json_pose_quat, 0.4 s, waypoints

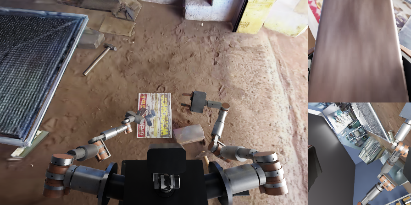R 553 -167 402, 24 97 -6, -53 8 -85, 72. L 608 168 44, 55 -32 -77, -52 -86 -1, 53. Camera -118 30 1543, 50 1 -87, -1 -100 -1
{"right": {"position": [0.553, -0.167, 0.402], "rotation": [0.676, -0.671, 0.284, 0.109], "gripper": 0.072}, "left": {"position": [0.608, 0.168, 0.044], "rotation": [0.086, 0.907, -0.254, 0.326], "gripper": 0.053}}

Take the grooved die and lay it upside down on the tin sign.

{"right": {"position": [0.556, -0.168, 0.404], "rotation": [0.672, -0.674, 0.284, 0.111]}, "left": {"position": [0.607, 0.154, 0.052], "rotation": [0.098, 0.898, -0.277, 0.328], "gripper": 0.068}}
